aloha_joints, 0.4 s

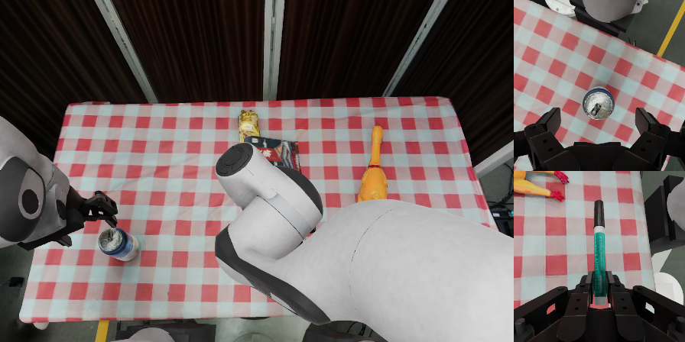R joints 27 -4 13 -151 -11 123 90, 268 -73 122, -19 -38 -90, -98 1 21, 14. L joints 12 -37 12 -164 6 115 125, 248 351 213, -18 -10 -98, -46 89 0, 85. Camera 108 -2 899, 39 3 -92, 5 -100 -1
[0.214, -0.644, 0.202, -2.858, 0.104, 2.013, 2.182, 1.00, 0.463, -0.069, 0.231, -2.633, -0.187, 2.149, 1.573, 0.17]

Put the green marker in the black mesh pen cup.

[0.214, -0.644, 0.202, -2.858, 0.104, 2.013, 2.182, 1.00, 0.445, -0.288, 0.117, -2.767, -0.092, 2.119, 1.108, 0.00]
